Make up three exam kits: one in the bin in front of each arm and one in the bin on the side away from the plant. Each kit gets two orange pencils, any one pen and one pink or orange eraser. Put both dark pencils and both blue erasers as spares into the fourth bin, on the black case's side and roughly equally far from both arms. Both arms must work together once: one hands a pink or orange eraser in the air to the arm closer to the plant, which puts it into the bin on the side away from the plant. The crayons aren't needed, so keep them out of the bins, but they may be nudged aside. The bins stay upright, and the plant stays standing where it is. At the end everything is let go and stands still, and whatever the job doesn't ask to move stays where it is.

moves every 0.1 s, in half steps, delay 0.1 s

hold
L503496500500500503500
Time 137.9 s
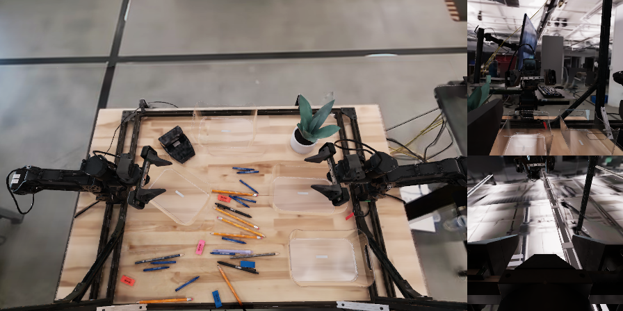C565 R545694319403476492509496401080 L451694324596475490488494401080

L504494499500500507500
L507490500499500513500
L509488499499500516500
L509484499500500517500
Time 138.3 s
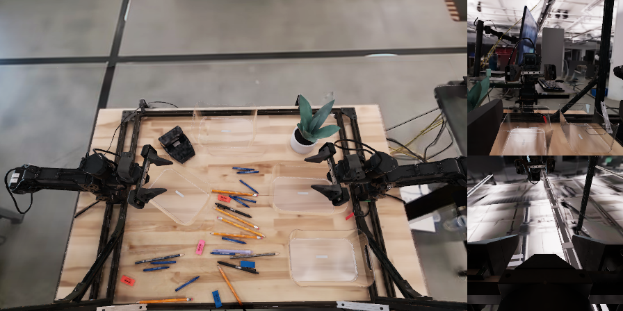C565 R545694319403476492509496401080 L452693324598481490488493401080

L509482499499500520500
L507480500500498524500
L504480499501498526500
L502480499501500529500
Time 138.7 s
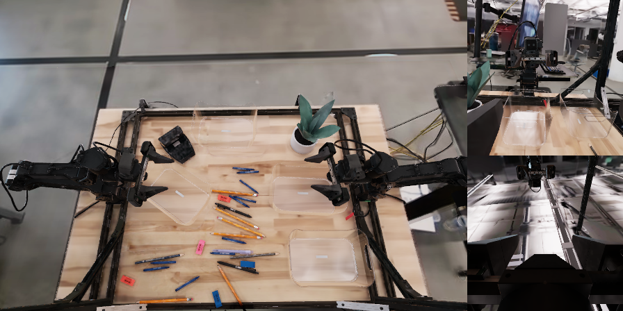C565 R545694319403476492509496401080 L453690323599496490490491401080

L497478500501500529500
L494478499499500530500
L490480500500498532500
L486480500502498530500
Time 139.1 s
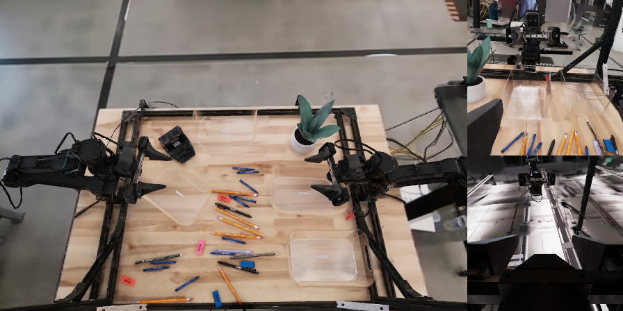C565 R545694319403476492509496401080 L451686323598517491492489401080

L480482499503498532500
L476482500503500532500
L472484502503500532500
L471484503502498530500
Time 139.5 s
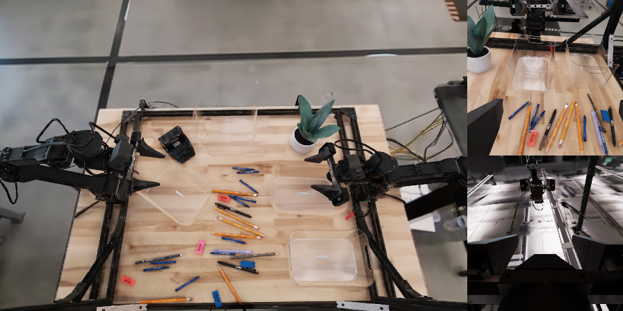C565 R545694319403476492509496401080 L446683324592538493497489401080

L467484501502498530500
L465486502502498528500
L463486504503500525500
L465488502503500525500
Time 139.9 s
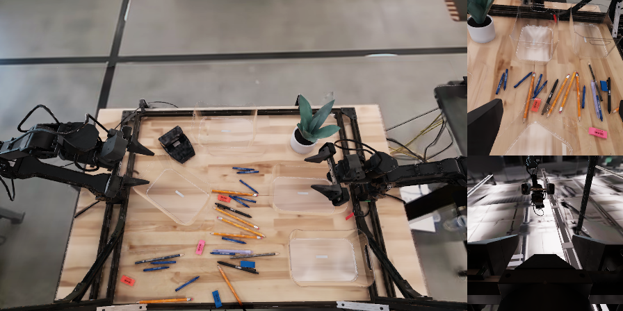C565 R545694319403476492509496401080 L439680324583556494500490400080

L465488502503500522500
L470490502502500520500
L473492504501498516500
L478494503502500513500
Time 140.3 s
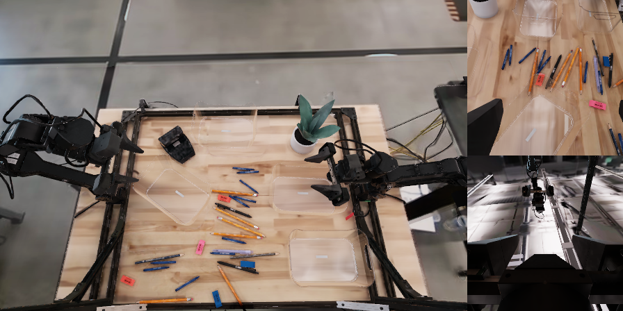C565 R545694319403476492509496401080 L431678325573568495501492400080

L484494501501500509500
L490496500
L497498500
hold
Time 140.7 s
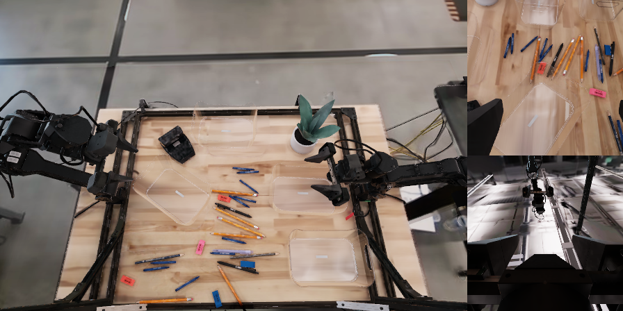C565 R545694319403476492509496401080 L428677325570572496502493400080

hold
hold
hold
L505504494500500503500
L520518479494502509500
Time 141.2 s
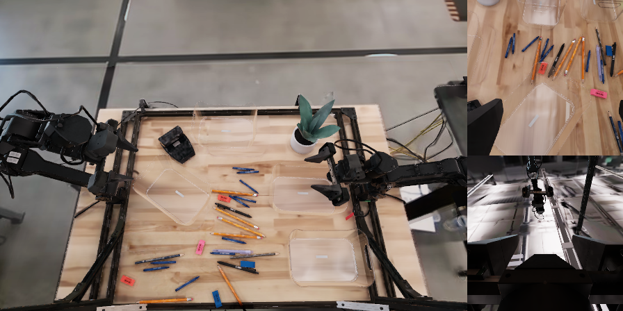C565 R545694319403476492509496401080 L428677325570572496502493400080

L539540458487504519500
L553564436481506528500
L556586412481506535500
L547608392481504543500
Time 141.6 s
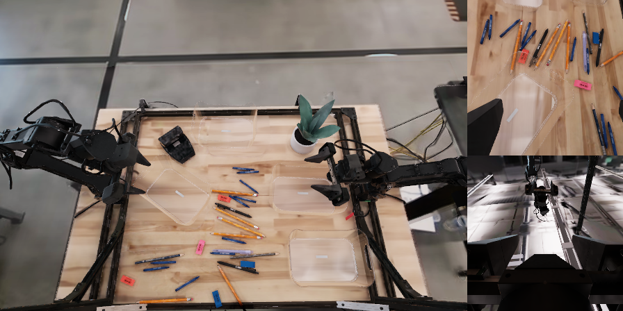C565 R545694319403476492509496401080 L436686315558580487500484401080

L526628377485504549500
L503646371493502553500
L472652373499498552500
L447656386507496549500
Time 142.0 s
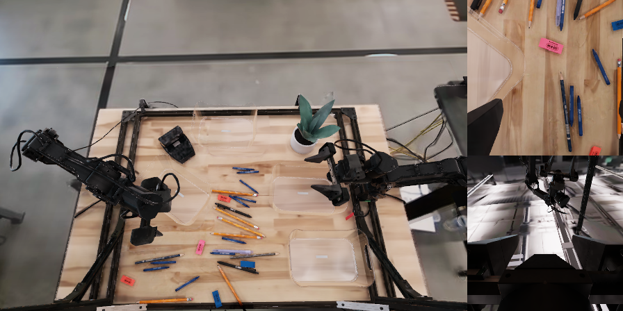C565 R545694319403476492509496401080 L439713291527594480506478403080

L428650407512494545500
L414640429517494539500
L411622452520494532500
L418600474519494523500
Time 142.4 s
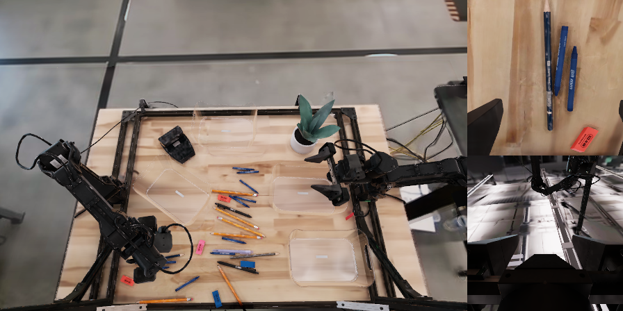C565 R545694319403476492509496401080 L423741274499599490515490402080

L438574487516496516500
L461544496510498510500
L484518499503498505500
hold
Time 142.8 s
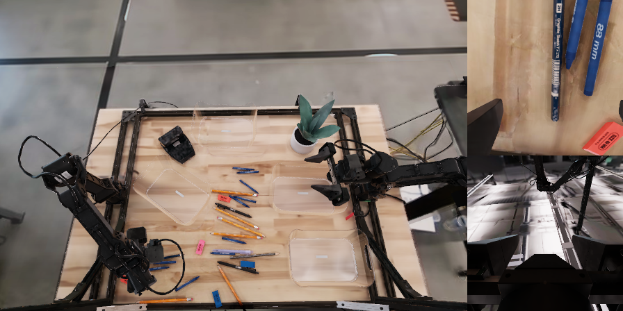C565 R545694319403476492509496401080 L412753271489599499518500402080

hold
hold
hold
L498510501500500500460
L501518502502500499460
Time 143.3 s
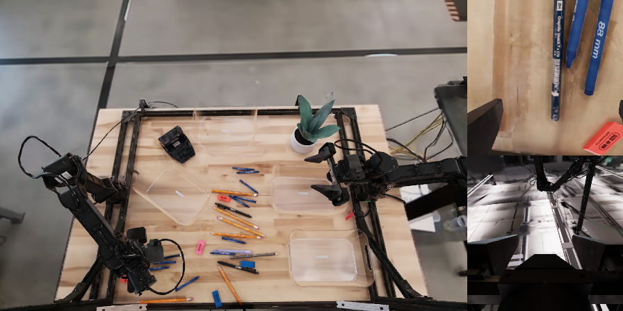C565 R545694319403476492509496401080 L412754271489599498518500402074

L500520503503500500460
L500514500500500500472
L500506500500500500484
L500502500500500500494
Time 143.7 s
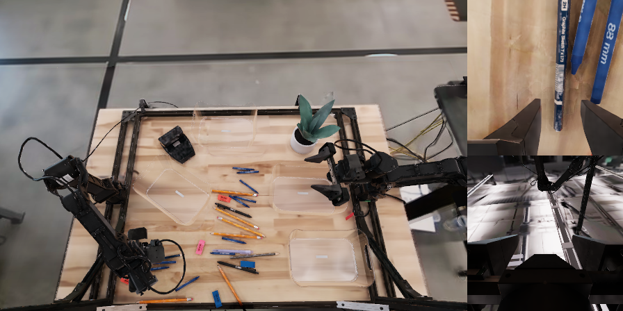C565 R545694319403476492509496401080 L412757271489599499518501402024

L500506500
L500514500
L500516500
L499514498
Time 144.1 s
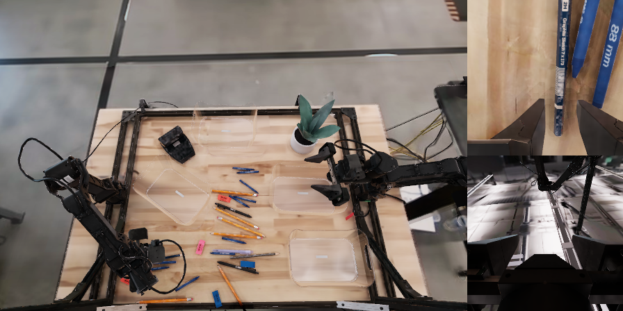C565 R545694319403476492509496401080 L412759271489599499518501402021

L500512500
L500510500
L500506500
L500502500500500500479
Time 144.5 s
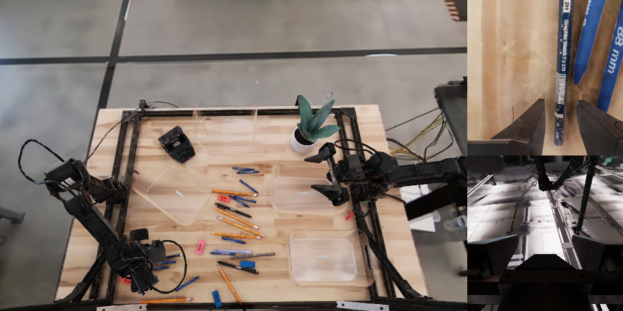C565 R545694319403476492509496401080 L412761271489599499518501402021

L500500500500500500479
L500500500500500500490
L500500500500500500495
L500500500500500500495
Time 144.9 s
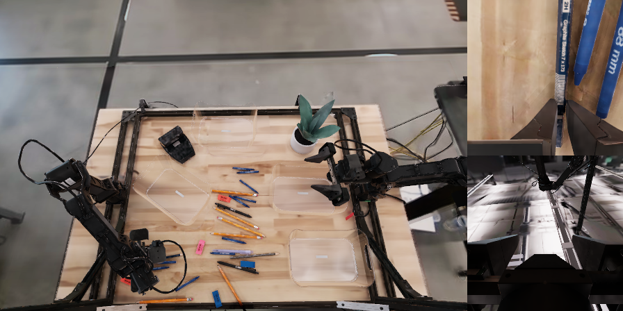C565 R545694319403476492509496401080 L412761271489599499518501402007

L500500500500500500495
L498488501
L500476500
L500470497
L502482499
L500494500
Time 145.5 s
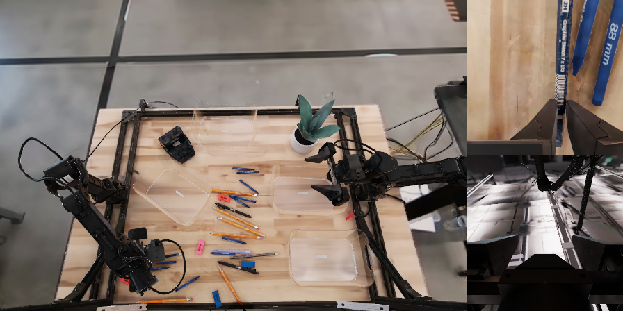C565 R545694319403476492509496401080 L412757272489599499518501402007

hold
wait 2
L517488503
L552462515497502495495
L593432535493502490495
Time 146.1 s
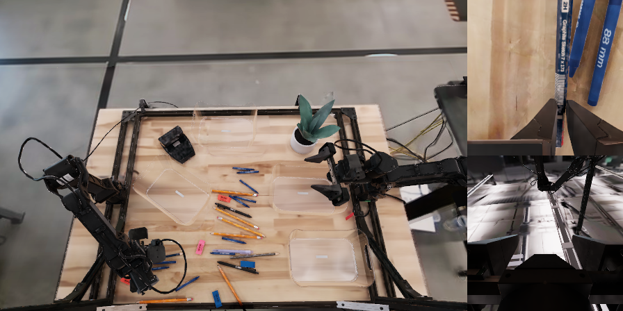C565 R545694319403476492509496401080 L415755272490599498519500402007

L614410562496502488495
L610404584499502488495
L587414586499502488495
L552442561500502493495
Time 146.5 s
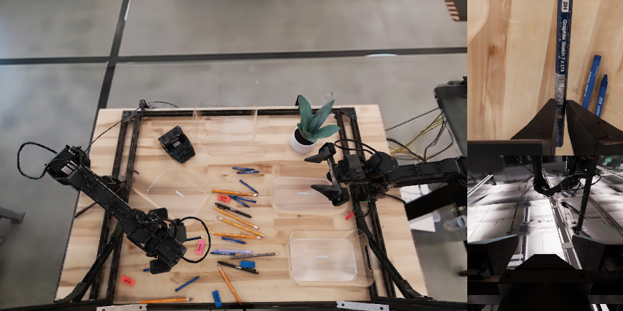C565 R545694319403476492509496401080 L435739285496600496517497402007

L520474525
L503494505
hold
hold
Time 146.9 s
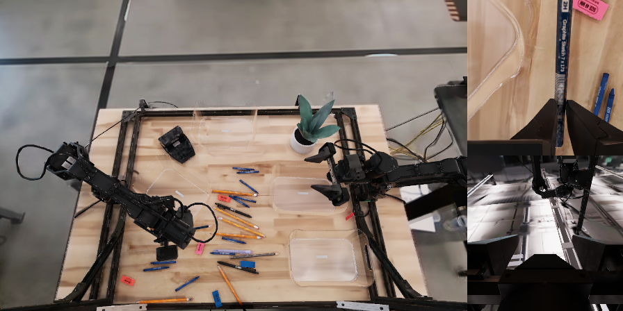C565 R545694319403476492509496401080 L440733290498600496516496401007

hold
L508498504
L528496515
L556492534502500499495
L581490556503500498495
L596490582
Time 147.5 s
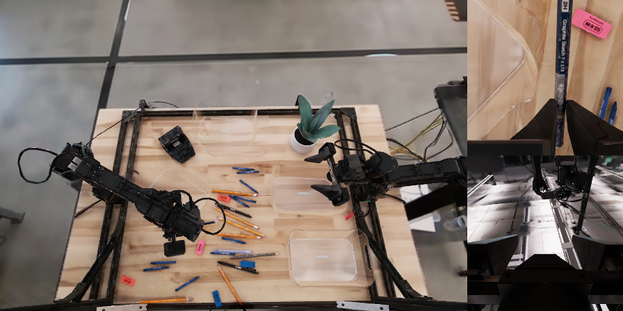C565 R545694319403476492509496401080 L447732295499600496517497401007

L605492609503500498495
L607494635503502498495
L599498663504502499495
L582502684504500499495
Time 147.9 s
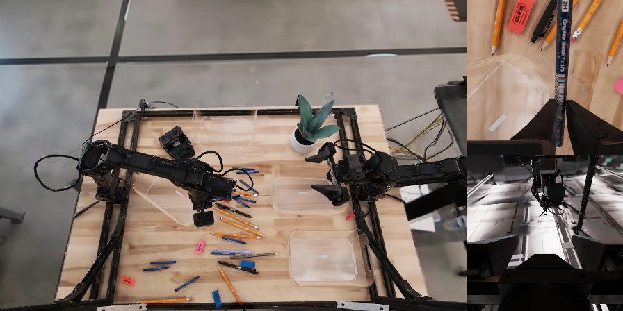C565 R545694319403476492509496401080 L468731318500600498516498401007

L561506696504500499495
L538510698506502501495
L515514689
L495514672
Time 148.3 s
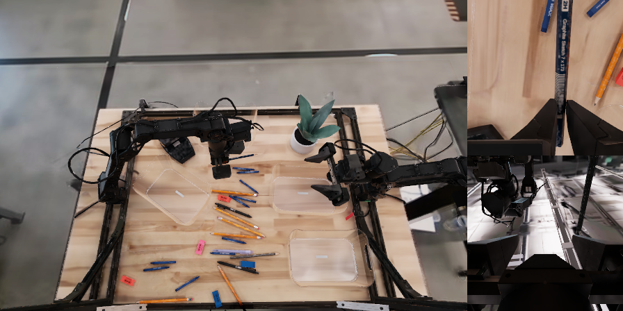C565 R545694319403476492509496401080 L478734357499600500516500401007

L483514644501500502495
L479512607
L487508562
L496504525
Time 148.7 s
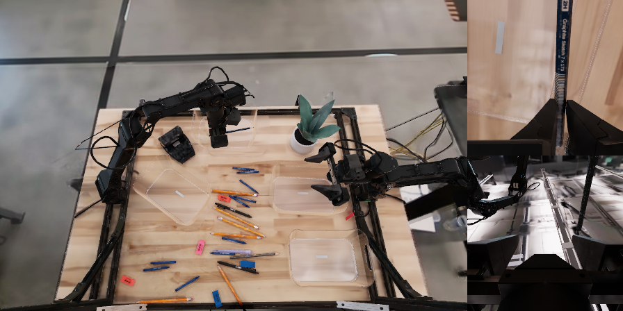C565 R545694319403476492509496401080 L475736383499600500516501401007

L500500503
L500500500
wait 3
L494540523500502507495
L481618564495504518495
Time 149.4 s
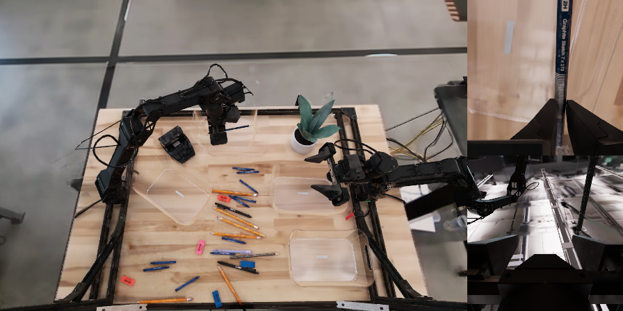C565 R545694319403476492509496401080 L475738385498600500516501401007

L472642575493504522495
L481584543496502512495
L495518511
L502496499
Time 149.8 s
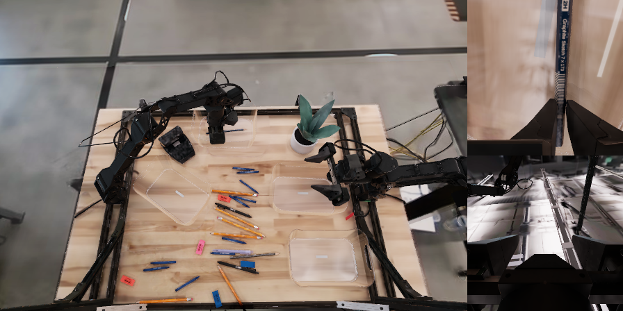C565 R545694319403476492509496401080 L470757395488599498513499401007

hold
hold
hold
L500498500498500501514
L500496500498500501514
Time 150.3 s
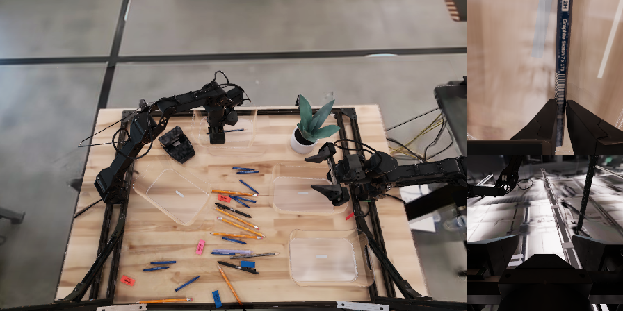C565 R545694319403476492509496401080 L471756395488599498513500401007

L501496502500500500511
hold
hold
hold
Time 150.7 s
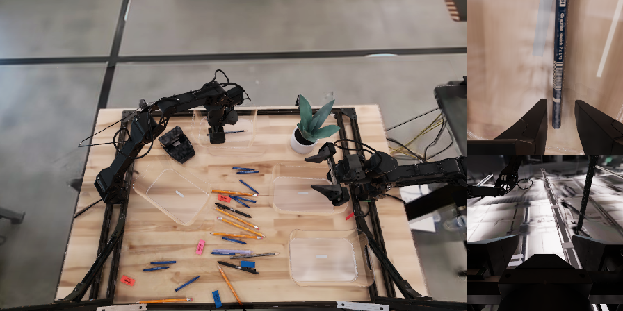C565 R545694319403476492509496401080 L470756395487599497513499401019

hold
L526468477508512494500
L578396423522538482500
L609336370534558472500
L586352374529550475500
L534428437514524488500
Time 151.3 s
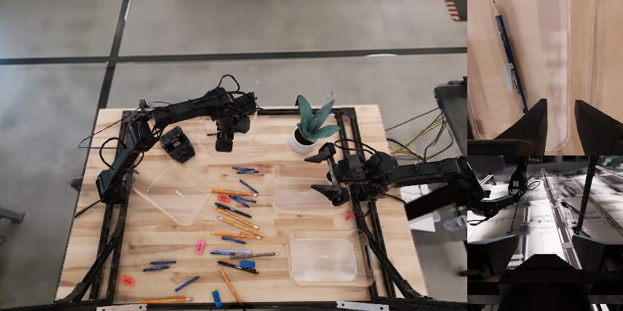C565 R545694319403476492509496401080 L487735380502599514487514402019

L503486491
L498504504
hold
hold
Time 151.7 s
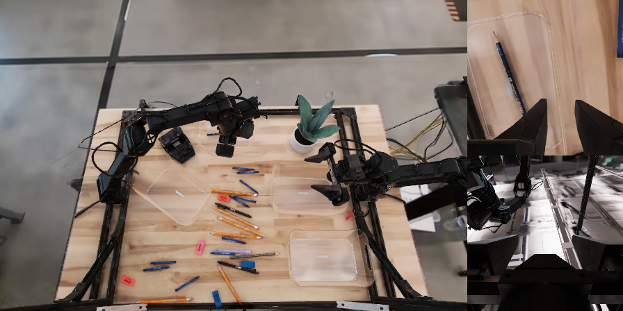C565 R545694319403476492509496401080 L489729376506598517482518403019

hold
L512514475499502498500
L540544407491508494500
L559578320482516491500
L551602255474522491500
L519608238472524495500
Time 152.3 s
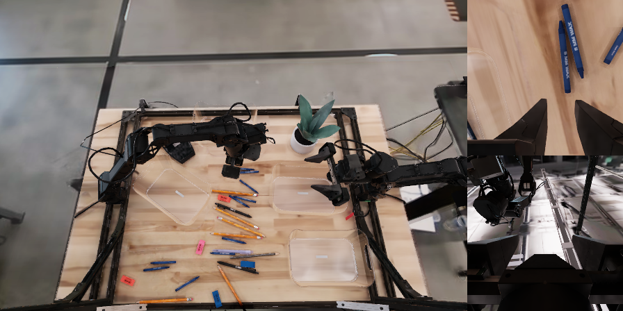C565 R545694319403476492509496401080 L497740352511599509476512404019

L487592272476520500500
L479558351484512501500
L488524440493504500500
L499504491
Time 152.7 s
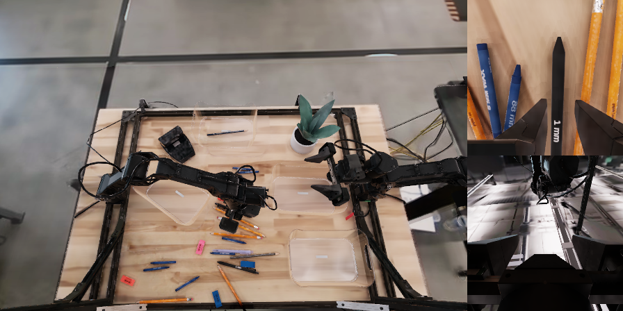C565 R545694319403476492509496401080 L497757313512599494465499406019

hold
hold
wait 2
L502508503
L505514507
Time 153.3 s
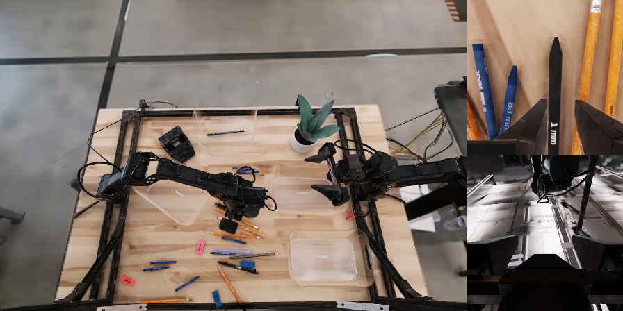C565 R545694319403476492509496401080 L497757313512599494465499406019

L503512505502498499500
L502514503
L501514502
L500514500
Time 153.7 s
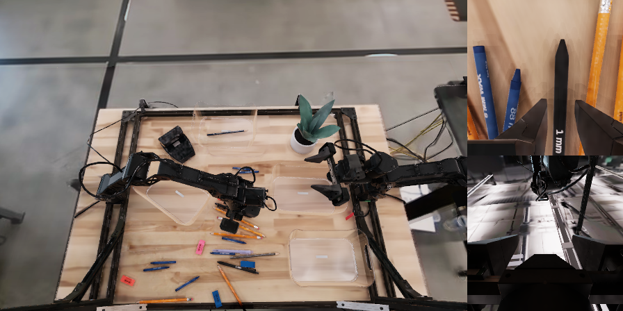C565 R545694319403476492509496401080 L497759314513599494465499406019

L500516500
L500514500
L497512500
L497508500
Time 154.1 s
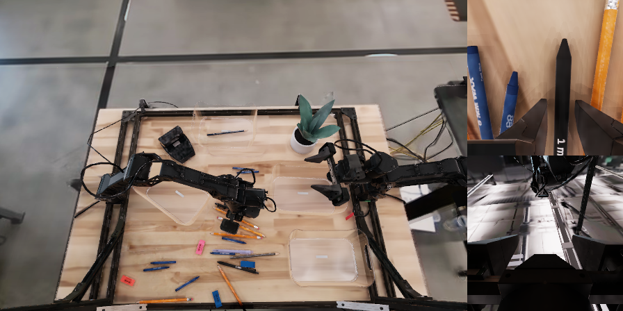C565 R545694319403476492509496401080 L497762314513599494465499406019

L500504500500500500481
L500502500500500500481
L500502500498500501491
L498502501498500501492
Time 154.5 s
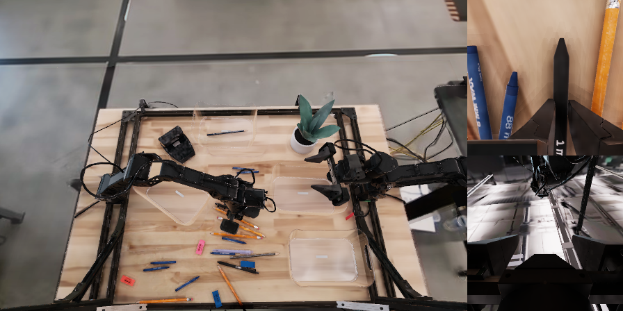C565 R545694319403476492509496401080 L497762314514599494465499406009

L500500500500500500492
hold
L498490501
L497478500
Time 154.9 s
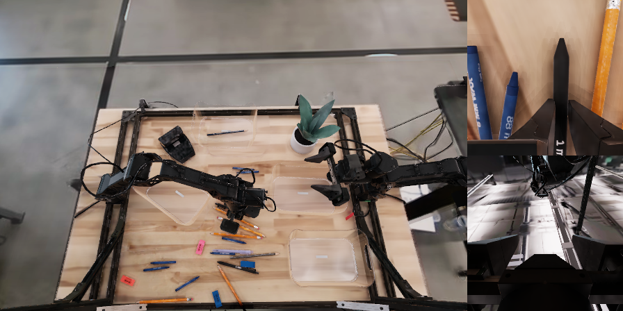C565 R545694319403476492509496401080 L497762314513599494466499406009

L500470500
L500482500
L500492500
hold
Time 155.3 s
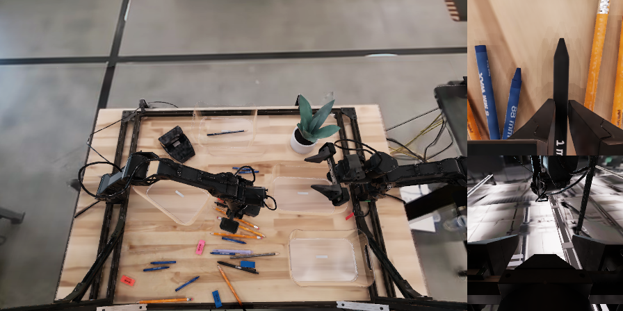C565 R545694319403476492509496401080 L497758314513599494466499406009

hold
L502484510499502496492
L506448537501506484492
L503406567505508472492
L495386584508508465492
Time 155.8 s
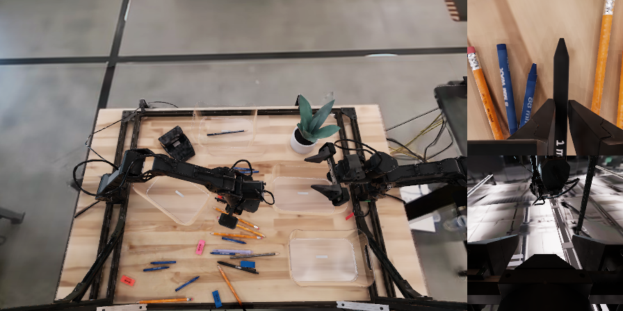C565 R545694319403476492509496401080 L498752319520598494463502407009

L487396580509508467492
L487430555507506478492
L492470523503504491492
L498496504
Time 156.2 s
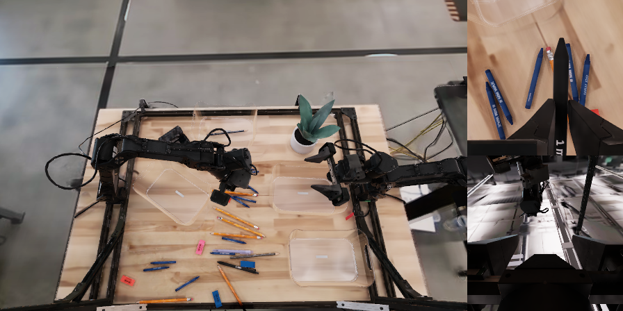C565 R545694319403476492509496401080 L497734332538593497460514409009

hold
hold
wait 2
L484496499501500502492
L442492497505504507492
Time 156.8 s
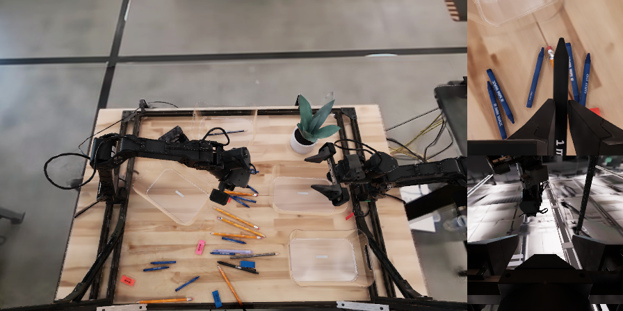C565 R545694319403476492509496401080 L497734332538593497460514409009

L392494495508508511492
L356498496509510516492
L348508499509510516492
L365514499508508514492
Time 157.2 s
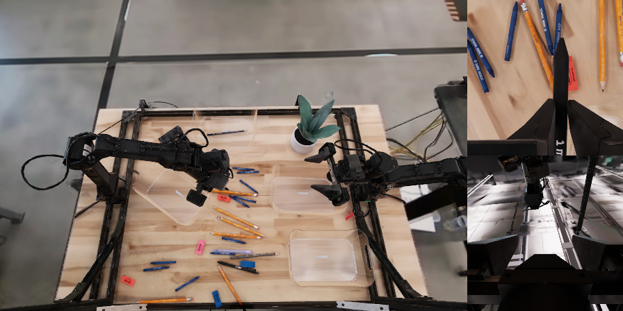C565 R545694319403476492509496401080 L475732331530595499454514412009

L412514500507506510492
L463508499
L491502501
hold
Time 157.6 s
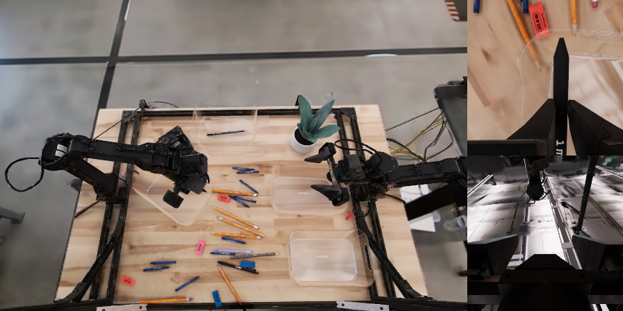C565 R545694319403476492509496401080 L460733331525597502450515414009

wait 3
L487534492497502507492
L455602478492508523492
L418652467489512537492
L419628471491510533492
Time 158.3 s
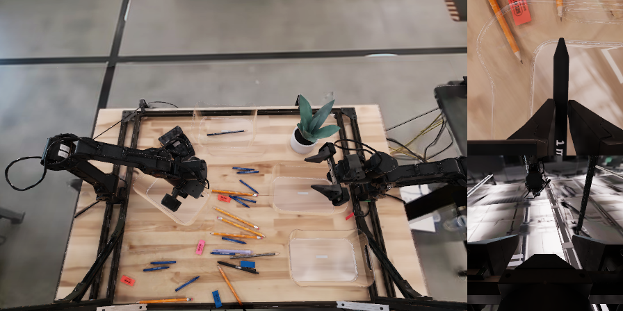C565 R545694319403476492509496401080 L454745329516599498447507416009

L458558485496504515492
L492512496
hold
hold
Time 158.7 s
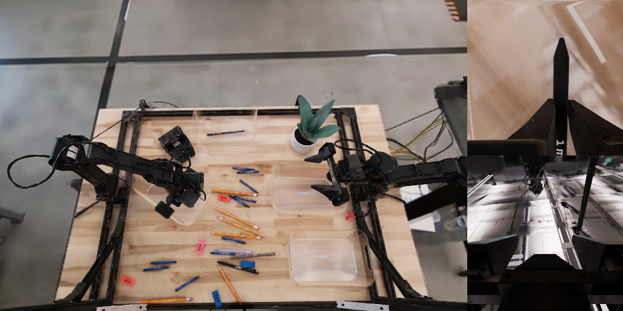C565 R545694319403476492509496401080 L446757326505600495444499417009

hold
L500498500500500500525
L498496501500500500525
L500496500500500500519
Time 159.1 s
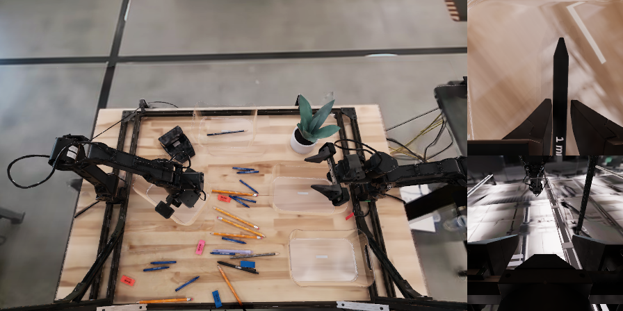C565 R545694319403476492509496401080 L446757326505600495444499417021

hold
hold
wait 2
L522472482496506491500
L559406442487518475500
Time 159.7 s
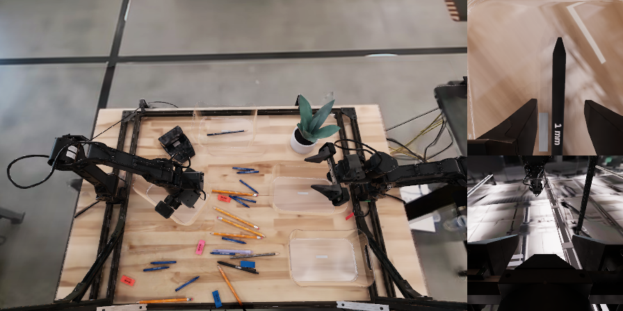C565 R545694319403476492509496401080 L447756326506600495443499418032

L577348405481526462500
L554362413483524468500
L521432456492512486500
L503486491
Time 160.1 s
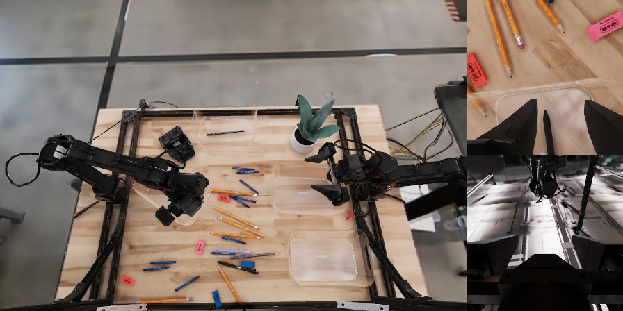C565 R545694319403476492509496401080 L460733311524595482432503427032

hold
hold
hold
L505502494498502501500
L522504472497508500500
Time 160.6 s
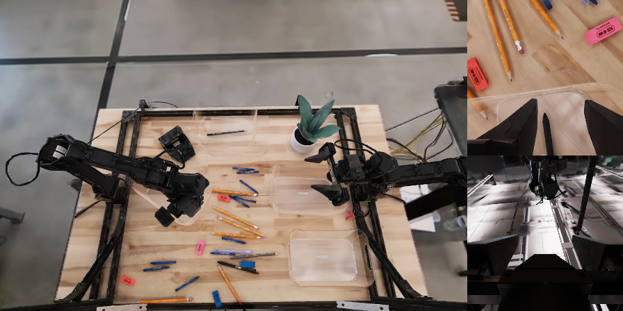C565 R545694319403476492509496401080 L460733310524595482432504427032

L545506439496518498500
L562512403495524496500
L567524375493530497500
L563536353492534499500
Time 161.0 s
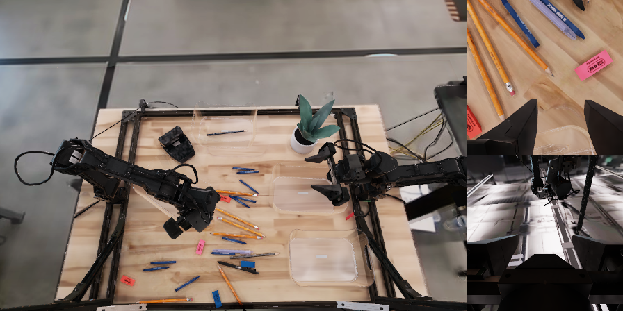C565 R545694319403476492509496401080 L470735296522595477423502436032

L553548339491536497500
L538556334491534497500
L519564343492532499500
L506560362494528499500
